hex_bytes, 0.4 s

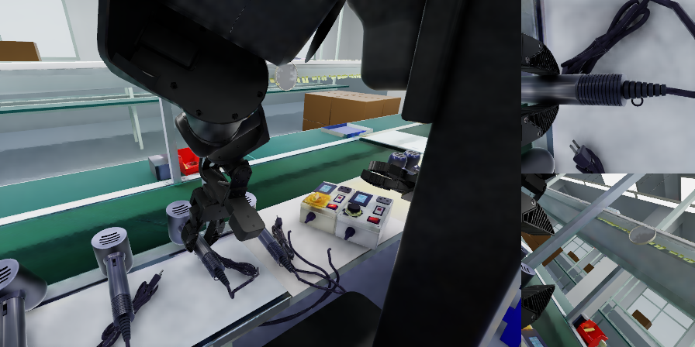R 296 276 651, -91 -26 31, 6 68 73, 57. L -143 387 484, -36 92 16, -76 -19 -62, 34. Camera 459, 0 40 92, 100 0 0

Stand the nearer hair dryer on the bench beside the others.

80080080080080080073381F7E6857800800800FFF
